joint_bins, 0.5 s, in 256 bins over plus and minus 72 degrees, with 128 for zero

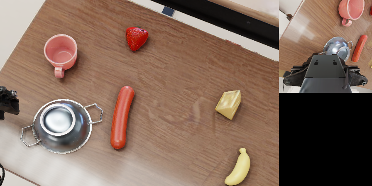R joints 59 17 21 -25 69 38, 199 204 70, 24 -42 -88, 49 -72 48, 27. Camera 60 -95 771, 33 14 -93, 39 -92 0

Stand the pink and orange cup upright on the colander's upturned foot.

92 149 86 159 126 95 128
